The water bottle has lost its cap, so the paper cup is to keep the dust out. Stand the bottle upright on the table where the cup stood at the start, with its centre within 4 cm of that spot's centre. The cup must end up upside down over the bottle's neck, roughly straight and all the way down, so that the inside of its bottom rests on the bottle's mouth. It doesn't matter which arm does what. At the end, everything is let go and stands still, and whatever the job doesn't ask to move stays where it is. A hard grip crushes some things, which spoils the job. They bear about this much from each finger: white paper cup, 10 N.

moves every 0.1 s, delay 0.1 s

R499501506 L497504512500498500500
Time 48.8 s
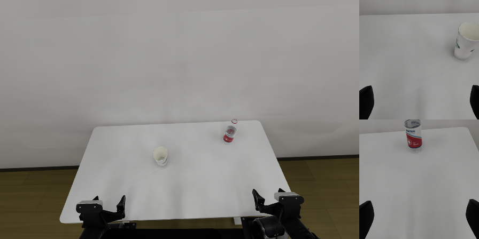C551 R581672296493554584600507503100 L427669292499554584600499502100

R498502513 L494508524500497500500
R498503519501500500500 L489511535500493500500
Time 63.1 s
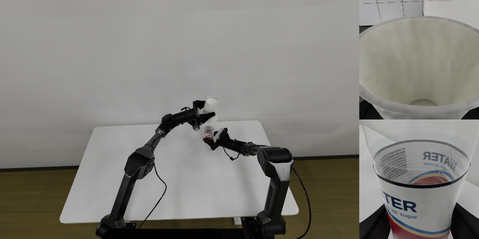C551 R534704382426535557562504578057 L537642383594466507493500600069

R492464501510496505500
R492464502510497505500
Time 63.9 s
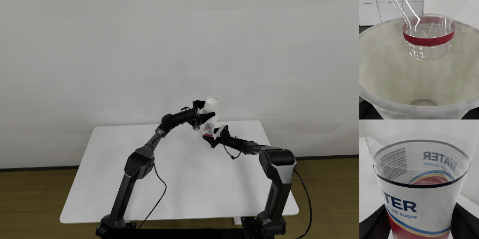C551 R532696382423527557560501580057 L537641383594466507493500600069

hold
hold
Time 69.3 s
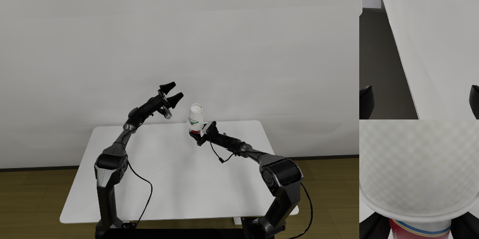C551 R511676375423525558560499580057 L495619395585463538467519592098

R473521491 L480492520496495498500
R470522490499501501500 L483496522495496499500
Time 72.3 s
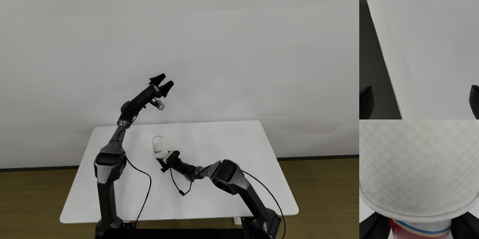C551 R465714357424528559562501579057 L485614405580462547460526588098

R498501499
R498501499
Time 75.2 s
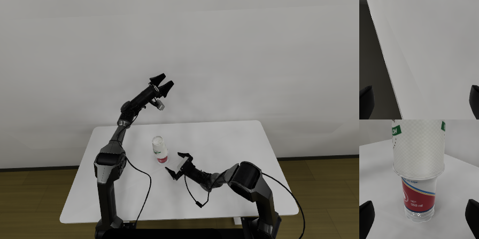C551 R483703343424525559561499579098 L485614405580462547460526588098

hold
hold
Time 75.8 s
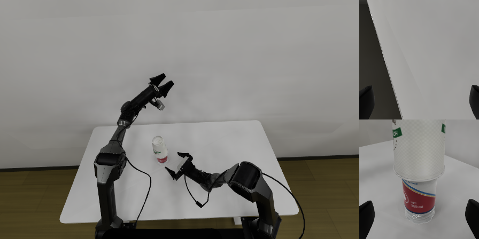C551 R483702343423525560561499579098 L485614405580462547460526588098

hold
hold
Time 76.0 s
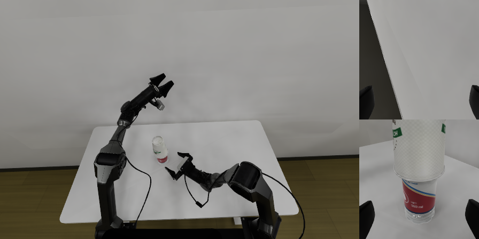C551 R483702343423525560561499579098 L485614405580462547460526588098

hold
hold
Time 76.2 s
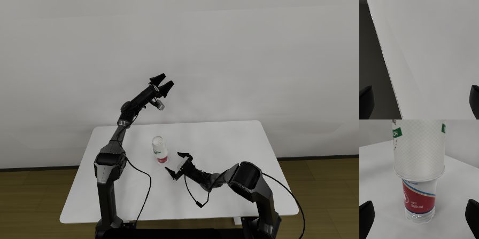C551 R483702343423525559561499579098 L485614405580462547460526588098

hold
hold
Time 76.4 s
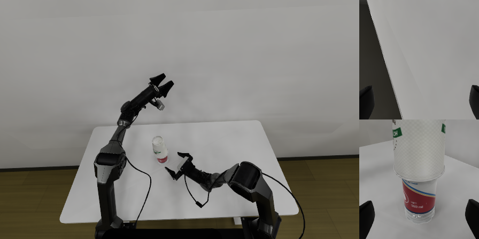C551 R483702343423525559561499579098 L485614405580462547460526588098

hold
hold
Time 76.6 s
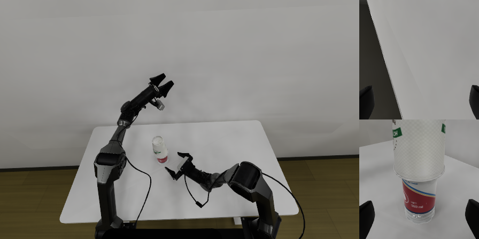C551 R483702343423525559561499579098 L485614405580462547460526588098

done
